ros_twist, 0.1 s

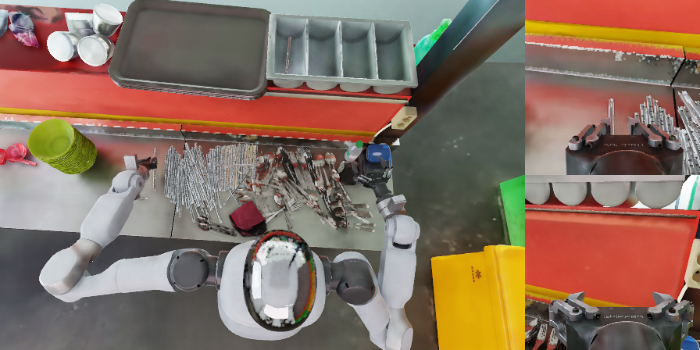R 425 -339 280, 93 26 -25, 28 -96 3, 102. L 458 545 70, 64 8 -77, 13 -99 1, 25. Camera 15 37 1315, 30 1 -95, 5 -100 1

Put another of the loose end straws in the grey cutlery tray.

right_twist: {linear: {x: 0.000, y: 0.000, z: 0.000}, angular: {x: 0.00, y: 0.00, z: 0.00}}
right_gripper: {position: 0.102}
left_twist: {linear: {x: -0.007, y: 0.010, z: -0.022}, angular: {x: 0.05, y: 0.07, z: -0.01}}
left_gripper: {position: 0.025}
